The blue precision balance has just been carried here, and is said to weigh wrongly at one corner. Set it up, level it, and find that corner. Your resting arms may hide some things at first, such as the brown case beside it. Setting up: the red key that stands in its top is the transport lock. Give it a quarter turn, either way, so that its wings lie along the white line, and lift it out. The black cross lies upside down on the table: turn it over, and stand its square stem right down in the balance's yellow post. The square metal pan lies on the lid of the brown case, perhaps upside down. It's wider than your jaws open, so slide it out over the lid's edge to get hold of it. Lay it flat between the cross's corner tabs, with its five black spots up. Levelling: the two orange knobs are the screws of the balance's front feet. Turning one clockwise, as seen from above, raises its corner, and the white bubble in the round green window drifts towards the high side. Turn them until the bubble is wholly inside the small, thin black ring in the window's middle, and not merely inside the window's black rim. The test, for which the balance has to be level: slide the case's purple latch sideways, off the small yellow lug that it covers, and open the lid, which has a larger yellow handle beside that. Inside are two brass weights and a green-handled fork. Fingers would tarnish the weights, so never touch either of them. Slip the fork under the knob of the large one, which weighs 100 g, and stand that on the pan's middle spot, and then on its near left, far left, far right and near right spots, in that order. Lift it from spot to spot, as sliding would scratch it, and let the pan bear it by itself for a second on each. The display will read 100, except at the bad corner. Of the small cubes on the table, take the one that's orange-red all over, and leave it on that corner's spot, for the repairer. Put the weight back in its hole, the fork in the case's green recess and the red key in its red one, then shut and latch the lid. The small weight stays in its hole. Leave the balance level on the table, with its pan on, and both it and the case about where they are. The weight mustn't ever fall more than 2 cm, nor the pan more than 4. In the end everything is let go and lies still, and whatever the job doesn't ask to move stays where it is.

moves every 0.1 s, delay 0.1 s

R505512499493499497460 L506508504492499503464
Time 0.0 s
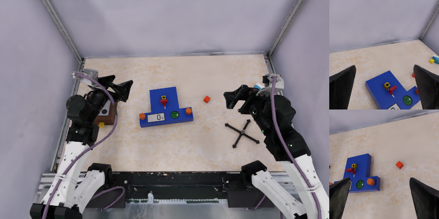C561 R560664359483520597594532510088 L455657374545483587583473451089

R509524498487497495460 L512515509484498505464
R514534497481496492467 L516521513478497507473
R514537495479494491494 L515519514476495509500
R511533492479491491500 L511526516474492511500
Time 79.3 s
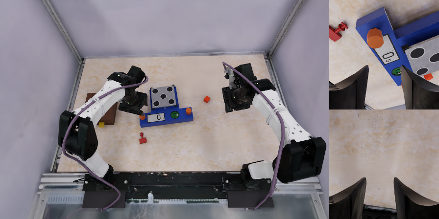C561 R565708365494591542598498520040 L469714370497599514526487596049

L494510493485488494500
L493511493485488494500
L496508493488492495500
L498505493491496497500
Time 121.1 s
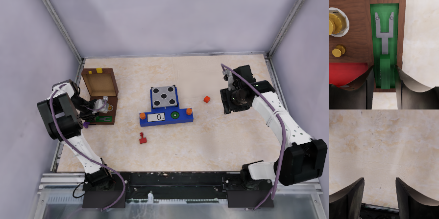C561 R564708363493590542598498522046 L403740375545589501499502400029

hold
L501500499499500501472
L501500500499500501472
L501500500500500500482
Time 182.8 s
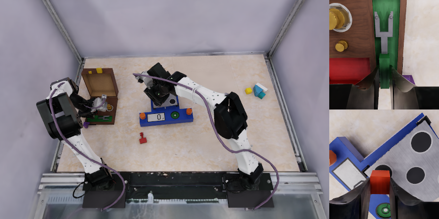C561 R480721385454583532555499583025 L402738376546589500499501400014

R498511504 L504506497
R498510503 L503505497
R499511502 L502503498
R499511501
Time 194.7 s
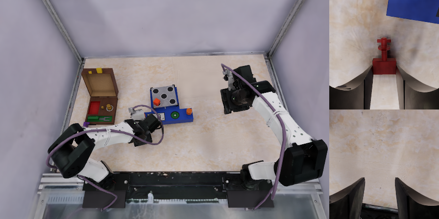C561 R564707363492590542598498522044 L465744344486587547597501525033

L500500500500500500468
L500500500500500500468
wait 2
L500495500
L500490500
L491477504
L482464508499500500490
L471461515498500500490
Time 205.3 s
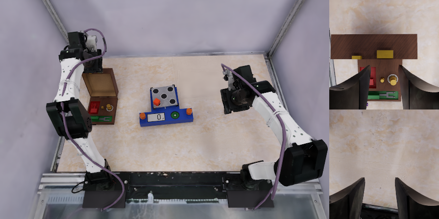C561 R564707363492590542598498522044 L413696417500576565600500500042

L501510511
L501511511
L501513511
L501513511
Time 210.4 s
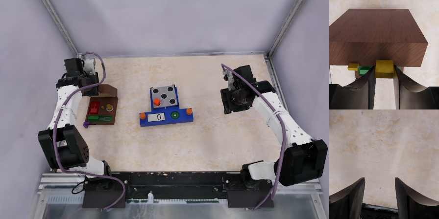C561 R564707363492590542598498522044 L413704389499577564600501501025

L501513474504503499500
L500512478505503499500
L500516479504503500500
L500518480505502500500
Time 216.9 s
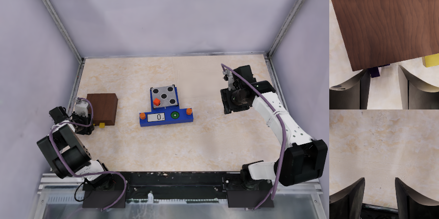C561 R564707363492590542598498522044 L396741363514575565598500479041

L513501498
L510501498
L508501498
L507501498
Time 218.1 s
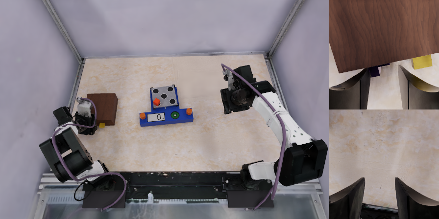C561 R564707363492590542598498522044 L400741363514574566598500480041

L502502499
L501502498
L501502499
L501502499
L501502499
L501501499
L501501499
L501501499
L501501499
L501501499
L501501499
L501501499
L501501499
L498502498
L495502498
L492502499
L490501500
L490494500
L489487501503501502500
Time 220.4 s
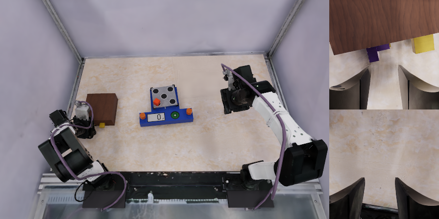C561 R564707363492590542598498522044 L398741357516577562598495481041

L490437486505503503500
L496434487503503502500
L500451493501504500500
L502470495501503500500
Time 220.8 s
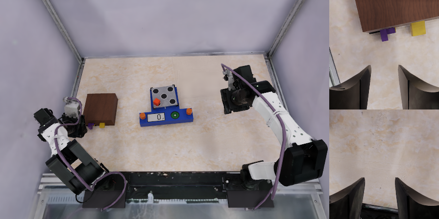C561 R564707363492590542598498522044 L394724353513575565598499482041

L503488496
L501494497
L497492501503501502500
L495491502503501503500
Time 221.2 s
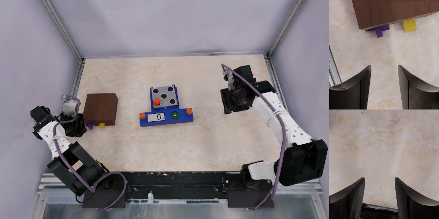C561 R564707363492590542598498522044 L396721351516576563598496480041

L495491503504500503500
L496491504503500503500
L496492504503500502500
L497494504
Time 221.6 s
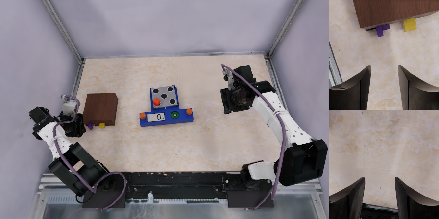C561 R564707363492590542598498522044 L395720351515576564598497480041

L498497503
hold
hold
hold
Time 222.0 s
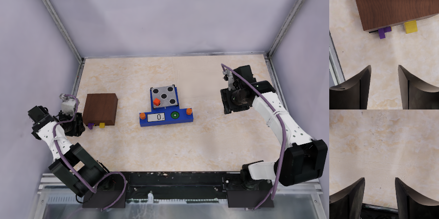C561 R564707363492590542598498522044 L395718352515575565598499479041

hold
hold
hold
hold
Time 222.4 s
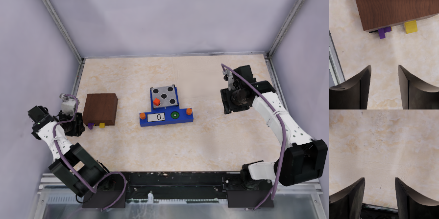C561 R564707363492590542598498522044 L395718352515575565598499479041

hold
hold
hold
hold
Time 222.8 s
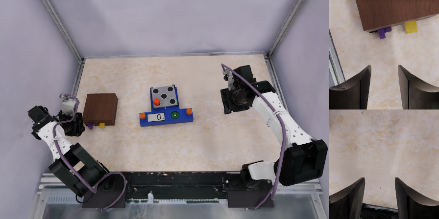C561 R564707363492590542598498522044 L395718352515575565598499479041

hold
hold
hold
hold
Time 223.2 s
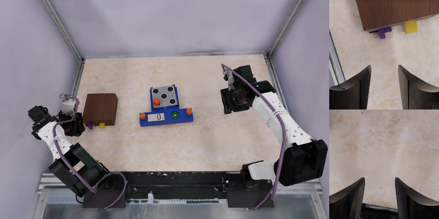C561 R564707363492590542598498522044 L395718352515575565598499479041

done
